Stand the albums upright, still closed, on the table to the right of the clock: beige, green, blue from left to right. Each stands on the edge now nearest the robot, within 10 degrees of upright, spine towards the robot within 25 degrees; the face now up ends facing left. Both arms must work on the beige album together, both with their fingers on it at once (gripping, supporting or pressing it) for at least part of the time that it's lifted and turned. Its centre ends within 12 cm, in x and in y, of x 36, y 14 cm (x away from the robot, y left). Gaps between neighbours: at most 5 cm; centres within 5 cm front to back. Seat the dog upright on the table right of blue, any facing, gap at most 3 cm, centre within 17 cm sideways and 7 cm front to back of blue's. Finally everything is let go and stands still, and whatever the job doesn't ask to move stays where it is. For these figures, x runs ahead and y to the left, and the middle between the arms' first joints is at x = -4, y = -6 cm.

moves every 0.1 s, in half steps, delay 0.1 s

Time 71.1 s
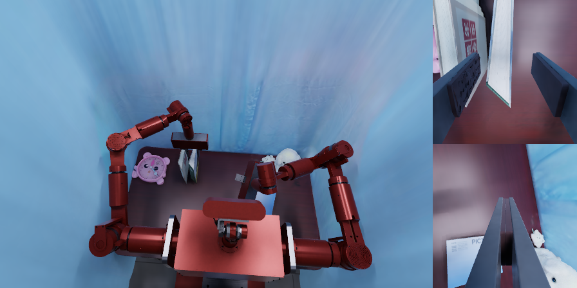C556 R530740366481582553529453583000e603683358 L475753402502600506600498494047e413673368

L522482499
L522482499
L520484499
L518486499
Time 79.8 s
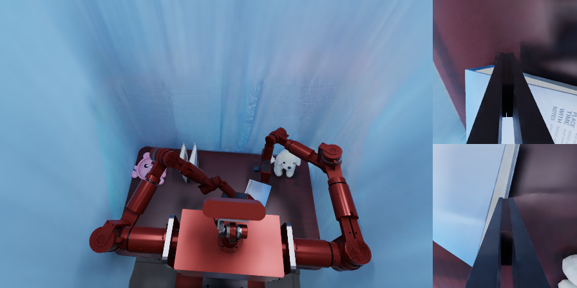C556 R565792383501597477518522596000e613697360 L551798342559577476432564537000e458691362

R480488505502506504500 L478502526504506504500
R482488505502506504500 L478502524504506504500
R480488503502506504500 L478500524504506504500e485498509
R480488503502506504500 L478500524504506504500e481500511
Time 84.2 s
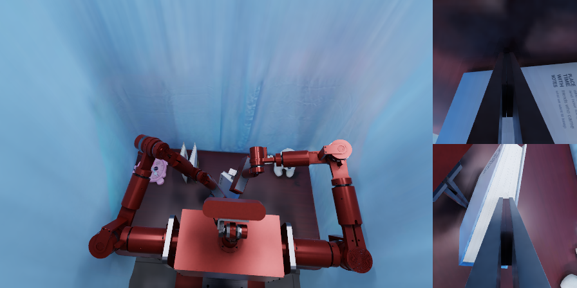C556 R524766376478592533539478589000e603670354 L516802364536593504449516584000e451673360

R481498481510498501500 L496500496
R481498481510496501500
R489500489506496502500
R496500494e498514506 L498500500
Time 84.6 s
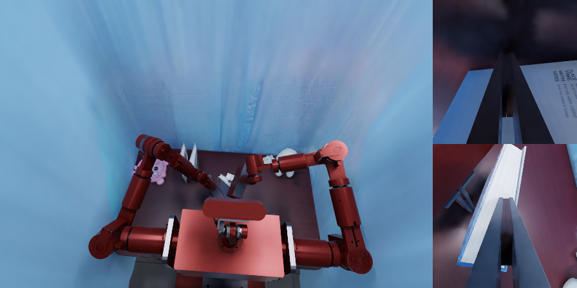C556 R520765372476590537538473589000e599668353 L515802363535593505449514585000e453672359

R498490498e504512506 L493500492
R500480500 L487500487
R502482498 L487490487500502500500
R502490498 L489478489502504500500
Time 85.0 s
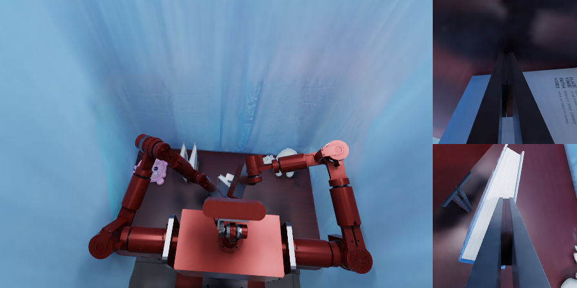C556 R520763371476589538537473589000e600669353 L513802361535594505449514585000e452671359

R502492498 L489474491502504502500
R502492496 L489474491500504502500
R502492496e504510504 L489476493500504500500
R502494498e504512506 L491480493500504500500
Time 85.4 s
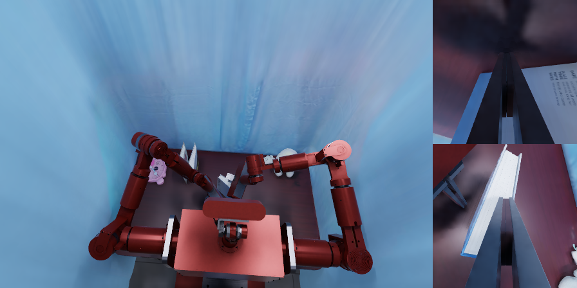C556 R520761371476589538538473589000e601668353 L511797360534594505451513586000e451665357

R502496496 L491478493502508502500
R504494496 L491474493502512504500
R504492496 L491474493502514504500
R504494496 L491474491502514502500e482482497
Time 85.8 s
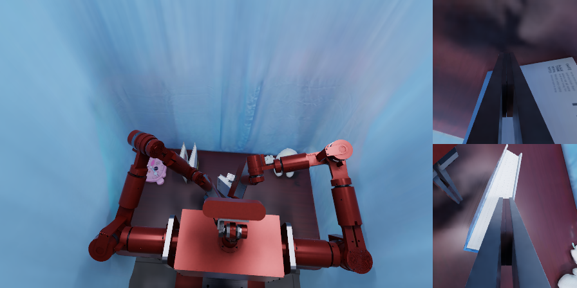C556 R521760370476589538537473589000e602669353 L509792358533594504457512589000e449661355

R504494494 L491474491502514502500e480484497
R504496496 L494482496502510502500
R504496496e502510504 L496482496502514504500
R506494496e504510504 L493476492502520506500
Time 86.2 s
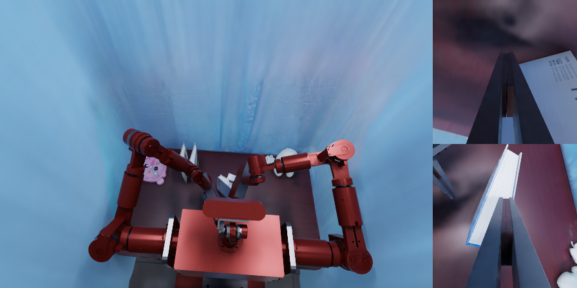C556 R521759369476589538537473589000e602668353 L508787356531595502465510593000e446657354

R506494494 L494472494504522506500
R504494496 L496480496502516504500
R504494494 L496482496502518504500e480498505
R506494494 L494476496504526506500e478498507
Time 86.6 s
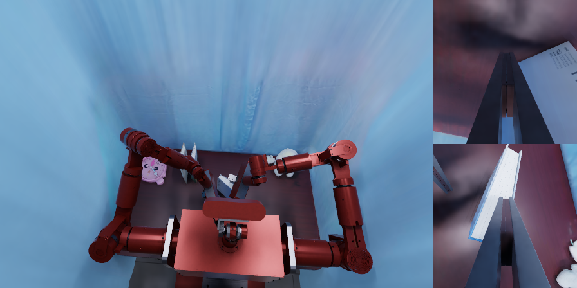C556 R522758368476589538537473589000e603668353 L507782355528596500478507597000e444654353

R504494494 L496478498504524506500
R506494494 L498478498502526506500
R507494491 L498476496505532508500
R507492491 L498474498505534508500
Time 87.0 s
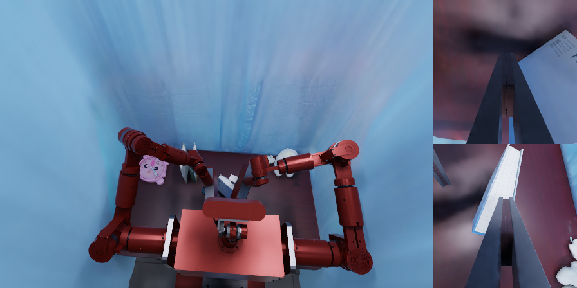C556 R523757366476589538537473589000e604667352 L506778354523597497498503600000e441654353

R507492491 L498474500505534508500
R507492491e504502502 L502476504505532508500
R507492491e504504502 L502478504505534508500
R507492489 L504480504505534508540e503512508
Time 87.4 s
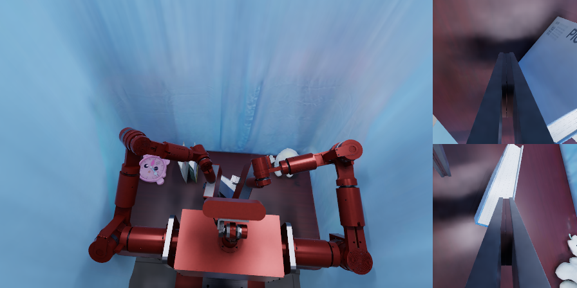C556 R525755365476589538537472589000e606666352 L506772355517599496523500597000e441653353

R507494489 L506480506505532508540
R509494489 L507482508505534508540
R509492489 L509482509505534508540
R509492489 L513482513505532508524
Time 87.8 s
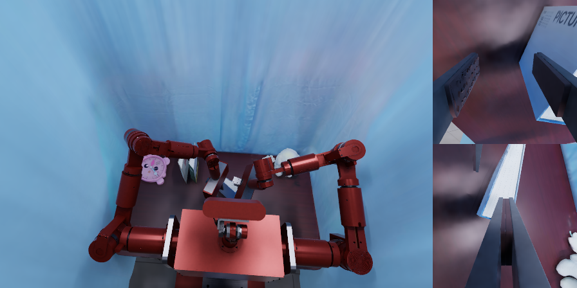C556 R526754362476589538537473589000e607665352 L507768357510599496546499589057e443655354

R511492487 L515482515505530508507
R509492489 L511488511502522506500
R507494491 L511492511502512504500e509520509
R507494491 L515494515502508502500e507522512
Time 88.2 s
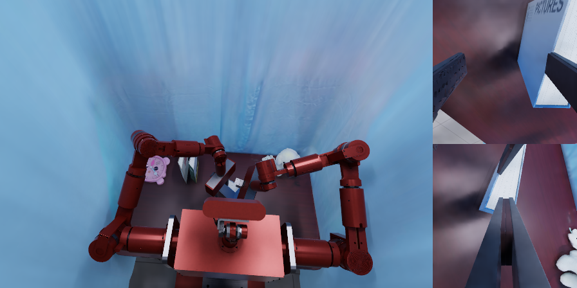C556 R528752360476589538537473589000e608664351 L510765360505600498562499578073e447657353

R507494491 L515496515500508502500
R505496492 L513494513500508502500
R506496494e499484490 L511494511500508502500
R506496494e499482490 L511496509500506502500
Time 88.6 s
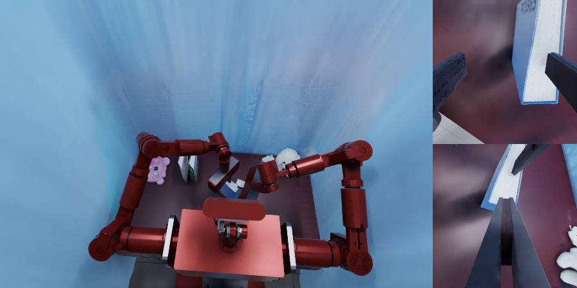C556 R530751358475589538537473589000e609662350 L513763363503600499567499574073e449661355

R506496494 L511498509500504502500
R506496494 L509496509502506500500
R504498496 L506496506e501516510
R504498498 L506498506e501520512
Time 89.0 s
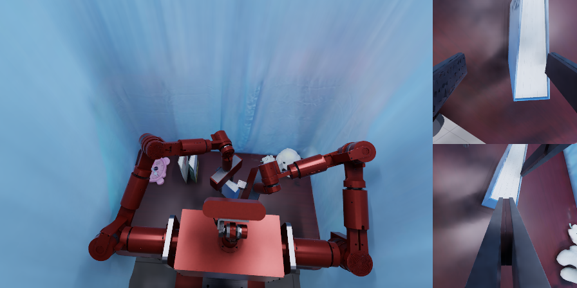C556 R531750357476589538537473589000e610660349 L515762365502600499570499572073e451662355

R504498498 L507500508
R502498498 L506500506
R502498496e495486492 L506500506
R502498496e495484490 L506500506
